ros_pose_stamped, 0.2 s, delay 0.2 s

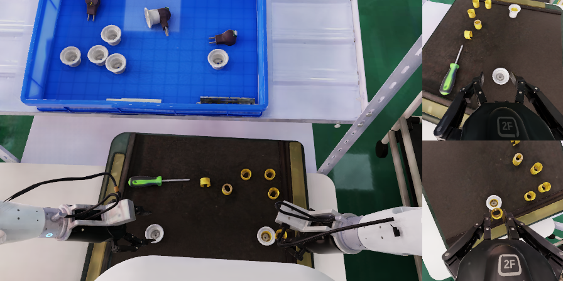R 418 -191 106, 13 38 -91, 94 -33 0, 23. L 417 143 83, 19 -64 -74, -95 -30 1, 65. Camera 222 -29 1033, 43 3 -90, 7 -100 0
right_pose: {position: {x: 0.4182, y: -0.1906, z: 0.1065}, orientation: {x: -0.799, y: -0.564, z: -0.168, w: 0.119}}
right_gripper: {position: 0.0232}
left_pose: {position: {x: 0.4172, y: 0.1426, z: 0.0833}, orientation: {x: 0.752, y: -0.553, z: 0.287, w: 0.214}}
left_gripper: {position: 0.0653}

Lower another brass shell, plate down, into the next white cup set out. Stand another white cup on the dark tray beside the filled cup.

right_pose: {position: {x: 0.4182, y: -0.1905, z: 0.1065}, orientation: {x: -0.800, y: -0.564, z: -0.168, w: 0.119}}
right_gripper: {position: 0.0107}
left_pose: {position: {x: 0.4092, y: 0.1308, z: 0.0499}, orientation: {x: 0.752, y: -0.553, z: 0.287, w: 0.214}}
left_gripper: {position: 0.0625}
